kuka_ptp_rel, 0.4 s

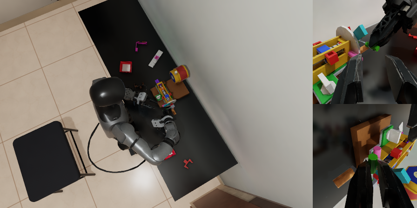R joints -64 -77 71 -6 -36 -40 4, 258 -86 108, 20 71 -67, 0 69 73, 10. L joints 3 29 -36 -44 -12 24 1, 219 -32 126, 68 -72 -13, -73 -69 0, 29. Camera 87 -322 1257, 12 25 -96, 90 -44 0

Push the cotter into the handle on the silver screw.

R: PTP_REL {A1 -0.45, A2 0.72, A3 -0.03, A4 1.16, A5 0.09, A6 -0.59, A7 0.14}
R: GRIP(0.0)
L: GRIP(28.6)
